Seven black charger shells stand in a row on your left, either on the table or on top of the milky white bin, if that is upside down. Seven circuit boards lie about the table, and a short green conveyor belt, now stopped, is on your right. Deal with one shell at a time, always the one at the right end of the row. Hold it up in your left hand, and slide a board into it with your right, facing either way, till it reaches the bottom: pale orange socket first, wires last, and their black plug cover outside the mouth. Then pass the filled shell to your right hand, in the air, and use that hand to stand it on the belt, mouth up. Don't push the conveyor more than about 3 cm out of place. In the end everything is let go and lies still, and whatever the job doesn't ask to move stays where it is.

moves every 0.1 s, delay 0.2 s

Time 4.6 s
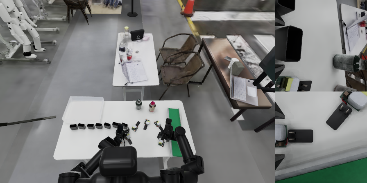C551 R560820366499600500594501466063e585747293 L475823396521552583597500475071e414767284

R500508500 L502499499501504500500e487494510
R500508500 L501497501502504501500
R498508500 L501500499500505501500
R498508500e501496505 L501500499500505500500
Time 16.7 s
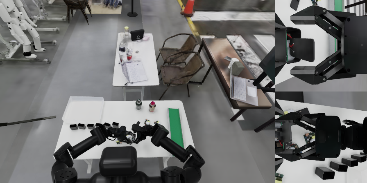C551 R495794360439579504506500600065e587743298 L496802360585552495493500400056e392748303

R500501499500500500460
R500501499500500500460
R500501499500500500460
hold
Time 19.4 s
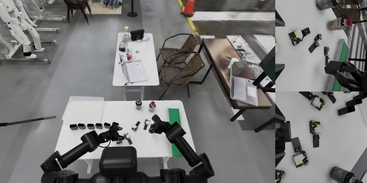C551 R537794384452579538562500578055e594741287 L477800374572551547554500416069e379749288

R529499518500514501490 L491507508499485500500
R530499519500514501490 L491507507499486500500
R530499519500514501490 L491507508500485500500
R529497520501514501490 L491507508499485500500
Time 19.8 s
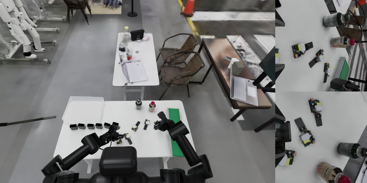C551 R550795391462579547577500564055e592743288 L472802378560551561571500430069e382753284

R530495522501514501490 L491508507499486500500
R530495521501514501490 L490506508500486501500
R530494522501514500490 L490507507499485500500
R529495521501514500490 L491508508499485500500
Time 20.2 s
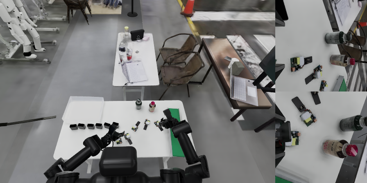C551 R562796399472579554588500547055e589745290 L469803382546551573585501447069e386756281

R529495522501514501490 L490509508499485501500
R530495522501514501490 L490508508499485500500
R530494522501514501490 L490508508499485500500
R529494522501514501490 L490509508499485500500
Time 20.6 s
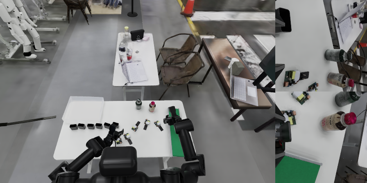C551 R576796408485580558597499526055e584746296 L464805386527550582595500469069e392761279

R529497521501514501490 L491508508499486500500
R526498520501513501490 L491508507499487501500
R516497514501509501490 L494506504499491501500
R512498512502507501490 L495505503499493500500
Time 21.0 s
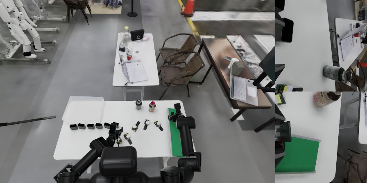C551 R586797414496580560600499509055e580746301 L461806389512551585599500486069e398764278

R514500512501507500490 L493505504500492501500
R513501511501507501490 L493505504500492501500
R510498511502505501490 L495505503499494500500
R507498507501504501490 L496504502499496501500
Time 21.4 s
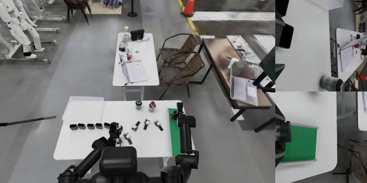C551 R591799418501580561600499499055e577745305 L459807391503551586600499497069e403766278

R503500505 L495505502499495501500
R501501505 L495505503500494501500
R501503504 L494504504500493501500
R500503504 L495504503499493501500
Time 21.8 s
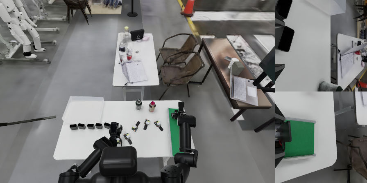C551 R594800419503579561600500495055e576745307 L458808392497551586600499504069e406767278

R499503504 L495504504500493501500
R499501503 L496503503500495500500
R499499503 L497503501e497498505
R499497503 L497503500e495498504
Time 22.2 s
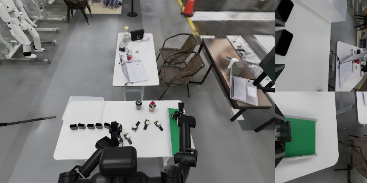C551 R594803419503579561600500495055e576745307 L456808394490551585599499513069e409767279

R499497503 L497502500
R498496503 L498503499
R498496503 L498503499
R499497503 L498503499
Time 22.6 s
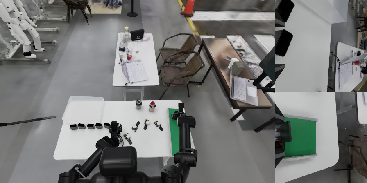C551 R594803419503579561600500495055e576745307 L456808394489551585599499513069e409767280

R500498502 L499502499
hold
hold
hold
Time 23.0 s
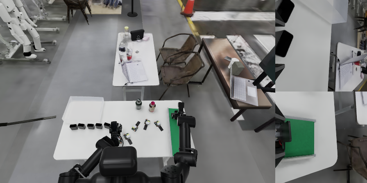C551 R594802420503579561600500495055e576745308 L456809394489552585599499513069e409767280

hold
R500502500
R500505500
R499506500
R499506499
R500504499
R500504499
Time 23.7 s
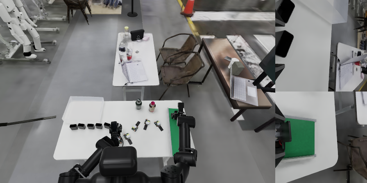C551 R594804420503579561600500495055e575745308 L456809394489552585599499513069e409767280

R500505499
R500500500
R500500500
hold
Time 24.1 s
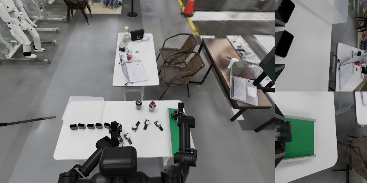C551 R594804421503579562600500495056e575745308 L456809394489552585599499513069e409767280

hold
hold
hold
R500500500501500500518
R500500499501500500518
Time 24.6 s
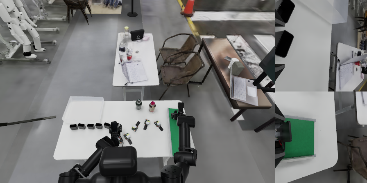C551 R594804421503579561600500495056e575744308 L456809394489552585599499513069e409767280

R500496496500500500516
R500493492499500500505
R501484488
R501481483
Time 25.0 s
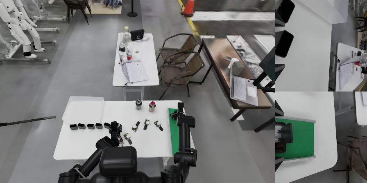C551 R593802420502579561600500496072e576745306 L456809394489552585599499513069e409767280

R500484481501497498500
R499488480501494496500
R497494482501490493500
R494498486502487492500
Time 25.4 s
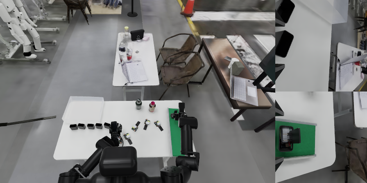C551 R592795413502578562600498500072e580747301 L456809394489552585599499513069e409767280

R492502489501484491500
R492503491501483490500
R493502492501483489500
R492503491501483489500
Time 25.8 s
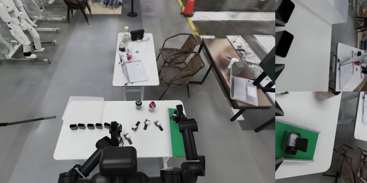C551 R589793410497576565597486521072e587745293 L456809394489552585599499513069e409767280

R491503492501483489500
R491503492501483489500
R491503492501482490500
R491503491501482490500
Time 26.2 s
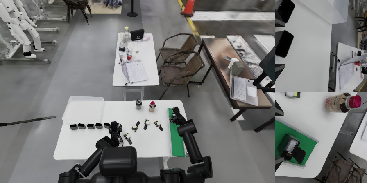C551 R586793408492574566586471542072e594740288 L456809394489552585599499513069e409767280

R491503491501483489500
R490503491501483490500
R490503492501482490500
R492503492501483490500
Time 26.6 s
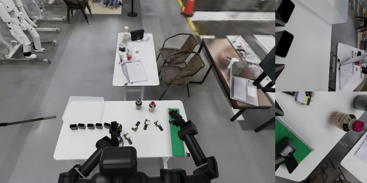C551 R582793405486574566568458561072e599735285 L456809394489552585599499513069e409767280

R492503492501483490500
R492502492502483490500
R492501493502483490500
R492501493501483490500
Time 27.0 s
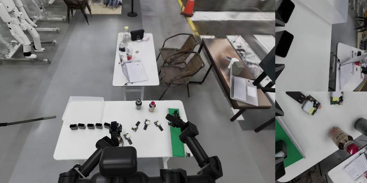C551 R578793403480574565543448573072e602731284 L456809394489552585599499513069e409767280

R492501495501483490500
R493500497502483490500
R494502498502483490500
R494504499502483491500
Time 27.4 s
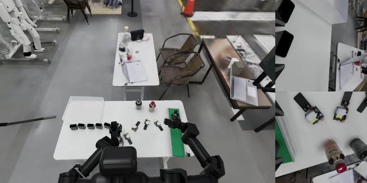C551 R574794400475575561516441579072e604728284 L456809394489552585599499513069e409767280

R494506500502483491500
R494507502502484490500
R493507502502484491500
R493506502502483491500
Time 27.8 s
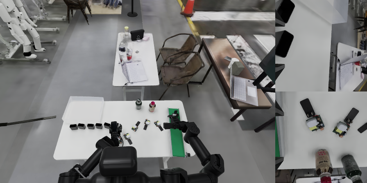C551 R572797400472577557487438578072e603728287 L456809394489552585599499513069e409767280

R494506503502483491500
R493506504502483491500
R493506504502483491500
R493505503503484491500
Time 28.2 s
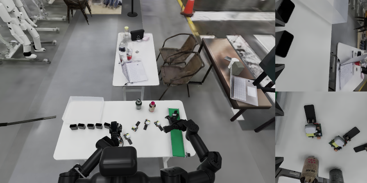C551 R570800400469580551459440569072e601728293 L456809394489552585599499513069e409767280

R493505504503484491500
R492506503502483491500
R492505504502483491500
R492504504502483491500
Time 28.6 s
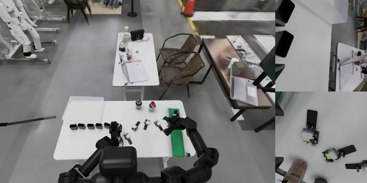C551 R567804400468583547436445554072e597728299 L456809394489552585599499513069e409767280

R492505503502483491500
R492505503502483491500
R492505503502483491500
R492505504502483491500
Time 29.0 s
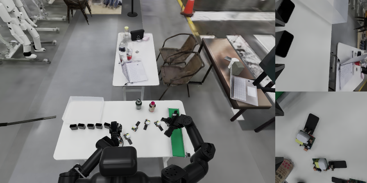C551 R565807401469586541418454534072e593727306 L456809394489552585599499513069e409767280

R492505503502483491500
R491505503502483491500
R491506502502483491500
R491506502502483491500
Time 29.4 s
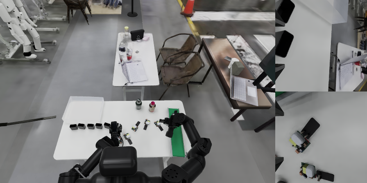C551 R562810402472588537407466510072e589725312 L456809394489552585599499513069e409767280

R491506501502482491500
R490506502502482491500
R491506501502482490500
R491506501502483491500
